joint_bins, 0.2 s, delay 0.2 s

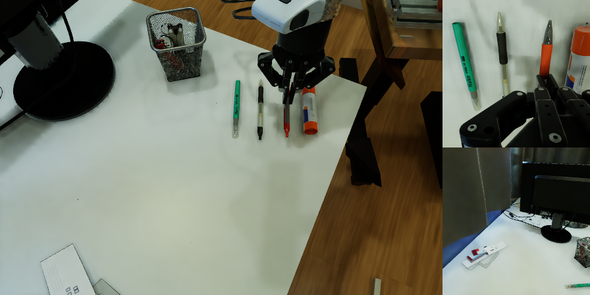R joints 30 34 18 -134 -24 177 -21, 439 -302 46, 20 0 -98, 2 100 0, 8. Camera 811 -398 544, -46 -4 -89, -8 100 0

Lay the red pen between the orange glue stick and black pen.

129 132 127 130 128 129 127 0
